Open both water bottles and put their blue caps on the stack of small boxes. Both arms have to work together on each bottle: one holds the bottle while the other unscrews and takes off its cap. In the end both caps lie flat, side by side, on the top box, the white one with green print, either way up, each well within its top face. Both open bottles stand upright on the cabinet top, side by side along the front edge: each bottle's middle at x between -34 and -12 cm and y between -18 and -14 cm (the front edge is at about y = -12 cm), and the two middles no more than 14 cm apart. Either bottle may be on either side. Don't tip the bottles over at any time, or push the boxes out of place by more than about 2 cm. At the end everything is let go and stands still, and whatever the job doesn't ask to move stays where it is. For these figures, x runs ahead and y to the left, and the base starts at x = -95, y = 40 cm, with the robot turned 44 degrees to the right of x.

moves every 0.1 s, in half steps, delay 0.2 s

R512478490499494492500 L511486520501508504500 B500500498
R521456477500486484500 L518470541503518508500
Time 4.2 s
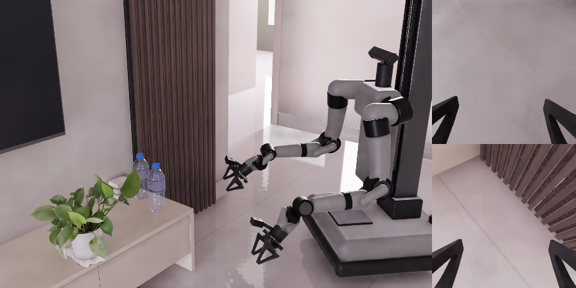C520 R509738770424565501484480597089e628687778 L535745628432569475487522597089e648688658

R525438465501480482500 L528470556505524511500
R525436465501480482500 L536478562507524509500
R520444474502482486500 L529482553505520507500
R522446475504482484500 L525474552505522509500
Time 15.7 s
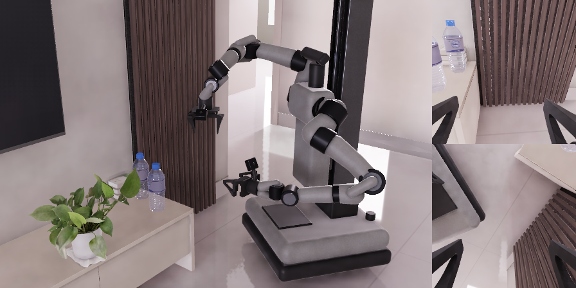C520 R489655711501600499401502516089e534581771 L514694689428501569569500572089e634674636

B519496505
B519495505
B519495505
B519495505
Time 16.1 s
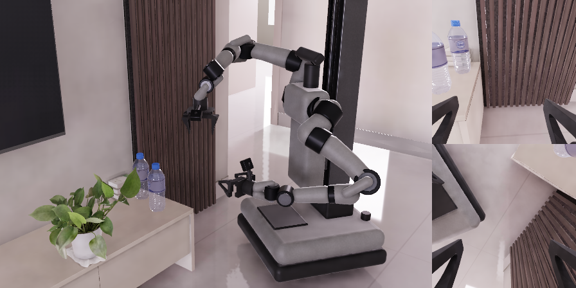C520 R484655709502600499401502515089e529581770 L510694688427501568569500573089e630674636

B519495505
B519495505
B518495505
B518495505
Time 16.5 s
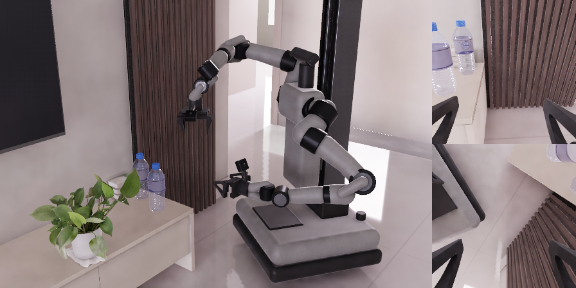C520 R479655707502600499401502514089e523581769 L505694686426501568568500574089e625674636

B518495505
B519496505
B519496505
B519495505
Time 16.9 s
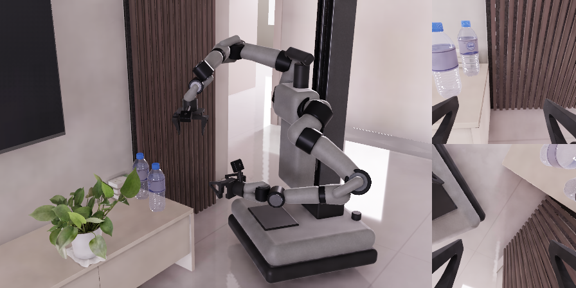C520 R475655705502600500401502513089e518581767 L500694685426501567567500574089e621674636

B519495505
B519495505
B519495505
B519496505
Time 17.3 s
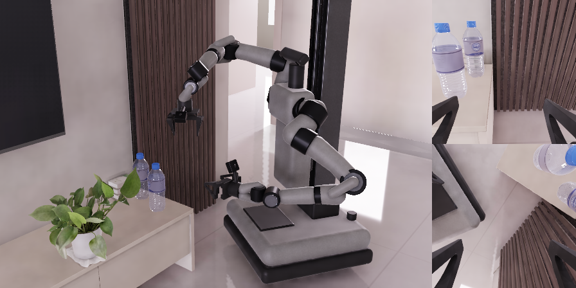C520 R470655703502600500401502511089e512581766 L496694683425501566566500575089e617674636

B519496505
B519496505
B519496505
B519496505
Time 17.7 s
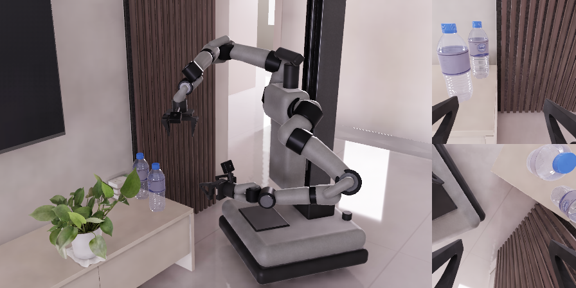C520 R465655702502600500401502510089e507581765 L491694681424501565565500576089e613674635

B519496505
B519496505
B519496505
B519496505
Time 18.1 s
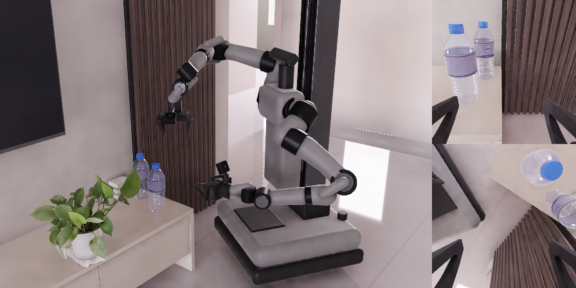C520 R460655700502600500400502509089e501581763 L487694680424501564564500576089e609674635

B519496505
B519496505
B519496505
B519496505
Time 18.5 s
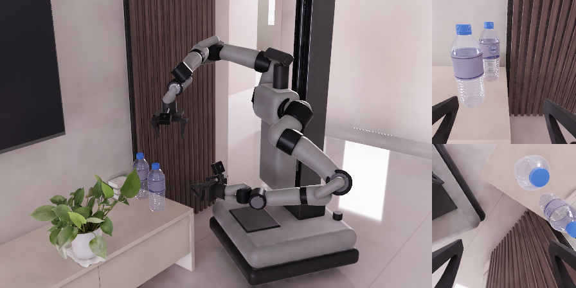C520 R455655698502600500400502508089e496581762 L482694678423501564564500577089e605674635

B519496505
B519496505
B519497505
B519497505
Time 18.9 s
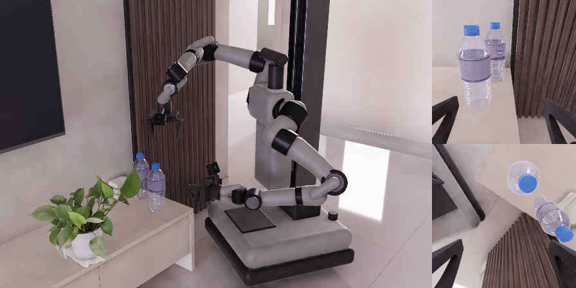C520 R451655696502600500400502507089e490581760 L477694677422501563563500578089e601674634

B519497505
B519497505
B519497505
B519497505
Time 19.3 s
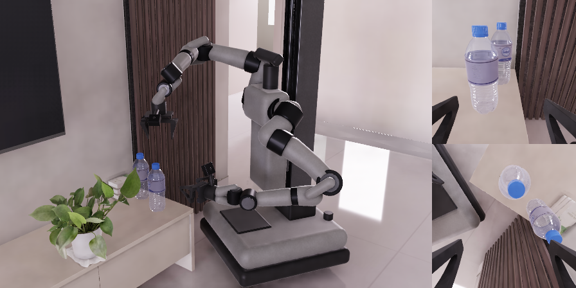C520 R446655694502600500400502506089e485581759 L473694675421501562562500579089e597674634

B519497505
B519498505
B520498505
B515499504
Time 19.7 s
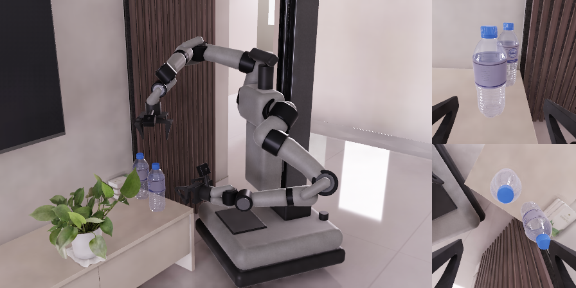C520 R441655692502600500400502505089e480581757 L468694673421501561561500579089e593674634

B510499502
B505500501
hold
hold
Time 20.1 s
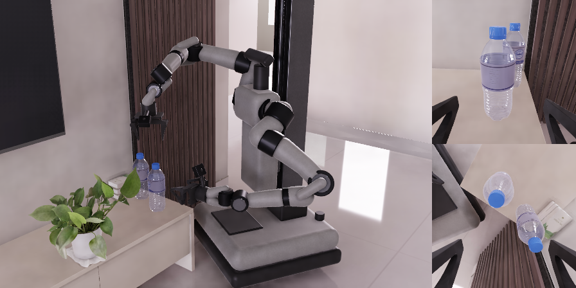C520 R438655690502600500400502504089e475581755 L465694672420501560560500580089e589674633

hold
R502506475 L481512509
R503512451 L460524518
R509518432 L446524525
R511520427e491512429 L439518526
R509516443e500502439 L451512523
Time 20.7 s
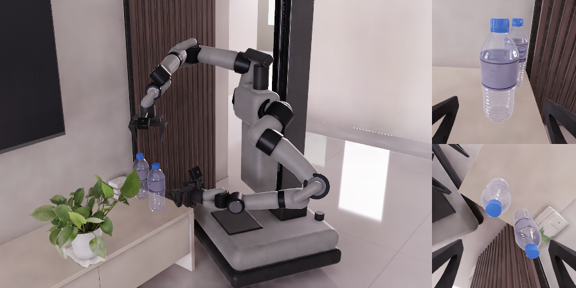C520 R437656684500600500400500504089e474583750 L460698674420501560560499580089e585678636

R508516445 L453504528e452520510
R505514441 L453500534e452518510
R505514446 L454496531
R509510469e509498463 L471494512
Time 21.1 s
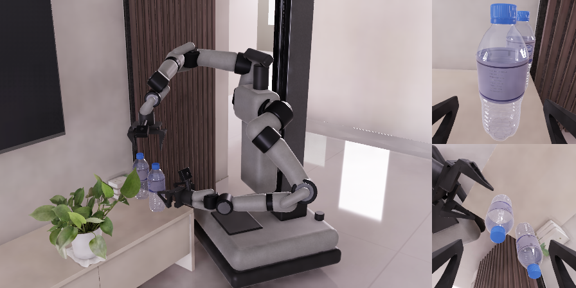C520 R438660672501600500400501504089e472585739 L451701680420501561561499580089e576683640

R504506476e514492467 L479498513
R500504474 L480504517
R502504470 L477502519
R507506473 L479498513
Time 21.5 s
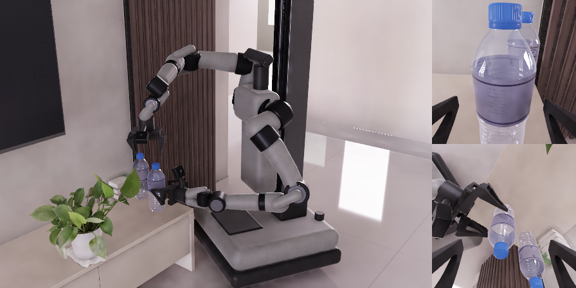C520 R438662665502600500400502505089e473586731 L445701683420500560560500580089e571686642

R504506480 L483500510
R503506484e515496476 L487500510
R505504483e517492475 L487502510
R504502484 L487502510
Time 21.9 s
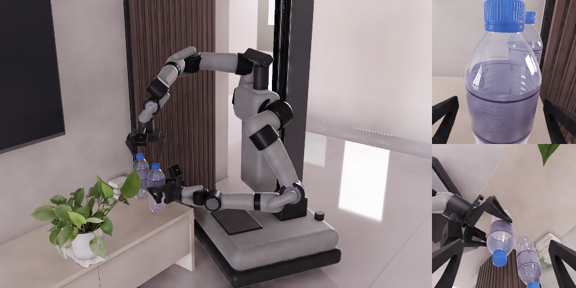C520 R438663661500600500400500504089e474586726 L441700686420500560560500580089e567687644

R508500482 L487502510
R507502488 L491500505
R505502493 L497502503
R505500498
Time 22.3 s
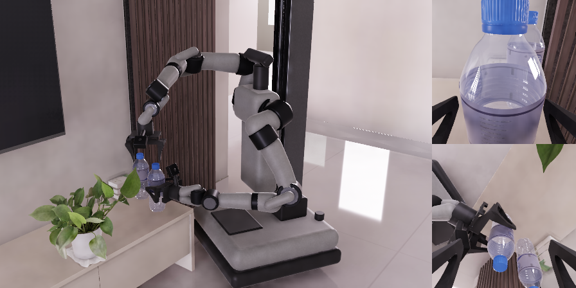C520 R438664658500600500400500504089e476586723 L439700687420500560560500580089e565688645

R505500498
R505500498
R505502498
R505502498
R505500498
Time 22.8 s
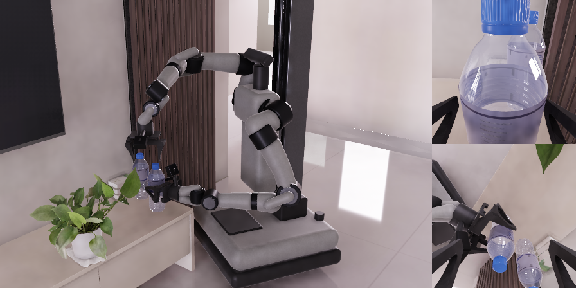C520 R438664658500600500400500504089e476586722 L439700688420500560560500580089e565688645

R505500498
R505500498
R505502498
R505500498
hold
R503500499500500500492 L500498500502502501492
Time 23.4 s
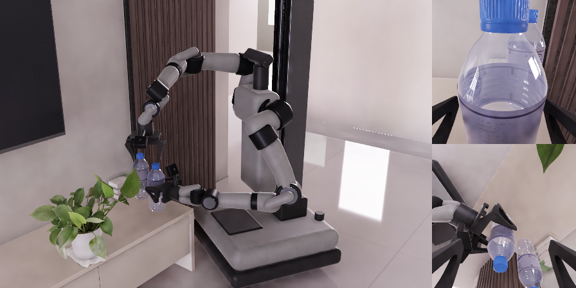C520 R438664658500600500400500504089e476586722 L439701688420501560560500580089e565688645

R503500499500500500492 L500498500502502501492
R501498498500500500485 L500498500500500500485
R501498498500500500485 L500496500499500502485
R503500499500500500486 L502496501501502503485
R503500499500500500494 L500496500501500503485
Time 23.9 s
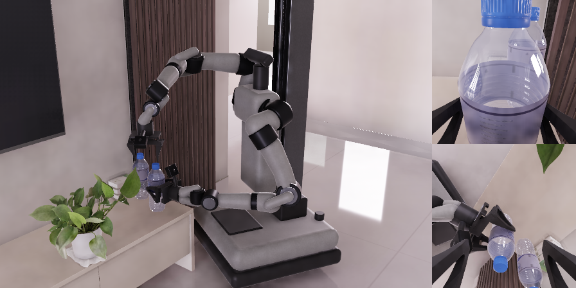C520 R438664658500600500400500504072e476586722 L439701688420501560560500580071e565688645

L500496500502500501485
L501496498500500500492
L501496498500500500492
L501498498500500500492
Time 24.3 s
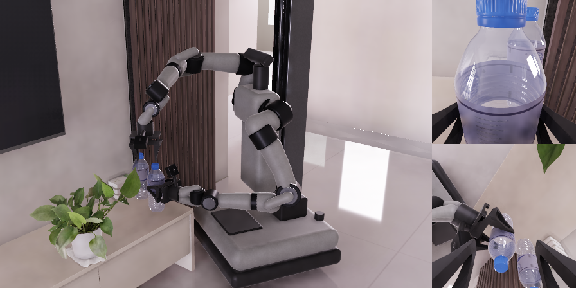C520 R439664658500600500400500504062e476586722 L439701688420501560560500580065e565688645

L500486496
L501478492
L498474464
L493474434
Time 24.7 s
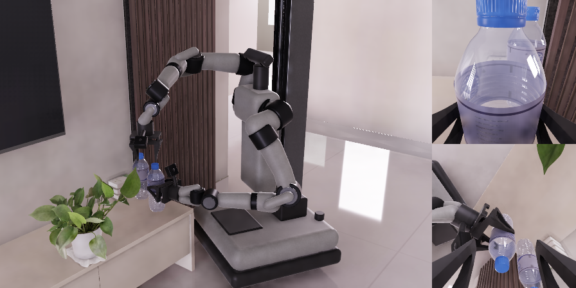C520 R439663658500600500400500504062e476586722 L439701688420502560560499580065e565688645

L489476419500500506490
Re512490492 L490476426501502507490
Re515490491 L495476461504502506490
R496498500 L493476456501502507490
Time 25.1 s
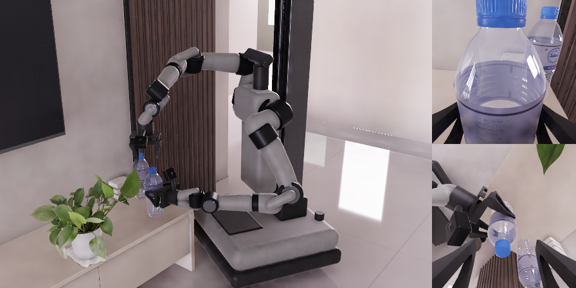C520 R439664658501600500400501504062e476586722 L438701675420504559559499580065e565686640

R496498500 L494476443502502505490
R497502501 L493476449500500506490
R497520503 L494488458501500507490
R497534501 L496502464503504508490
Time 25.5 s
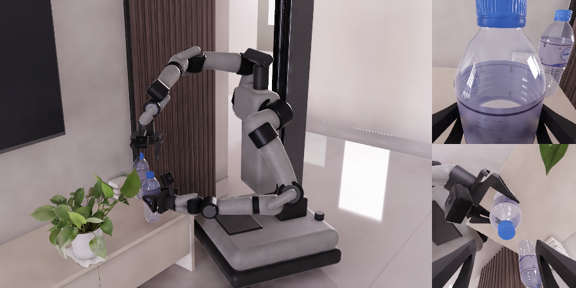C520 R439663657501600500400501504062e478585721 L437701665419504559559499581065e565685638

R499530502 L494500469
R501538503 L493496480
R500540500 L500496496
R502544501 L500496496
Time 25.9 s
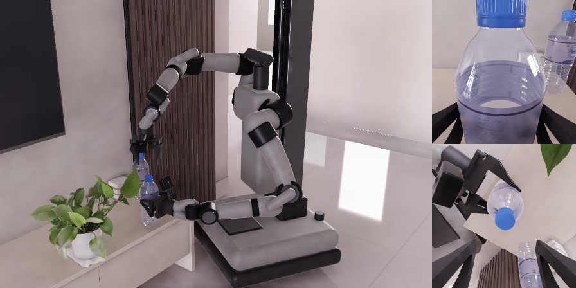C520 R439668657500600500400500504062e476587721 L436701659420501561561500580065e563684636

R501528503 L500496496
R500522500 L502496496
R497522501 L502496496
R499524502 L500496496
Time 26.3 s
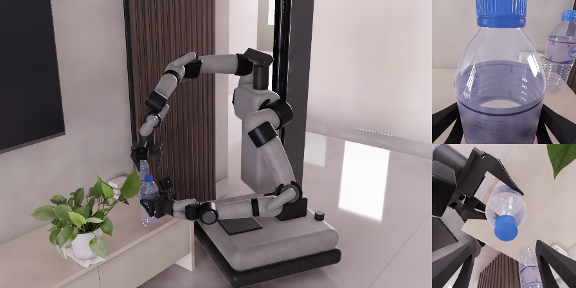C520 R439673657500600500400500504062e474591721 L436701659420501561561500580065e563684636

R501522503 L500496496
R500520500 L502496496
R499520502 L502496496
R499520502 L502496496
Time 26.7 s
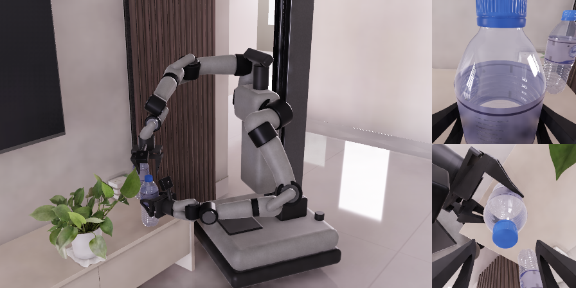C520 R439677657500600500400500504062e473592721 L436701659420501561561500580065e563684636

R499514502 L502496496
R499510502 L500496496
R497506501 L500496496
R497506501e504496495 L500496496
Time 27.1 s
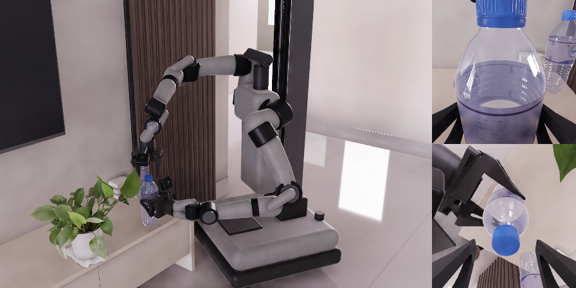C520 R439679657500600500400500504062e473594720 L436701659420501561561500580065e563684636

R499504502 L500496496
L500496496
L500496496
L501496498
